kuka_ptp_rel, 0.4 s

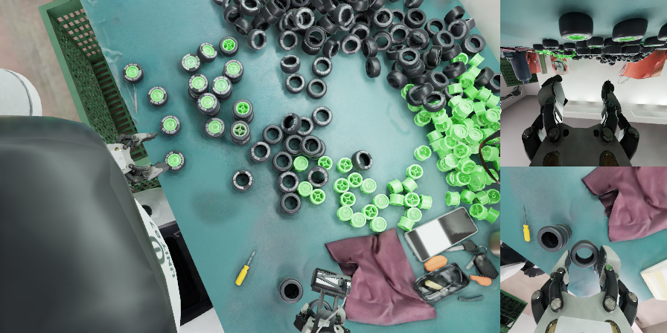R joints -71 -24 48 -123 -38 -1 63, 305 -217 107, 22 25 -94, 76 -65 1, 51. L joints 155 -96 -93 -113 -83 9 -30, 137 237 102, 92 -8 -38, 9 100 0, 67. Camera 227 -46 1029, 8 18 -98, 91 -43 0

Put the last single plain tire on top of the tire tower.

R: PTP_REL {A1 0.27, A2 -3.50, A3 -2.24, A4 -5.41, A5 -3.50, A6 6.11, A7 4.93}
R: GRIP(11.4)
L: GRIP(67.3)
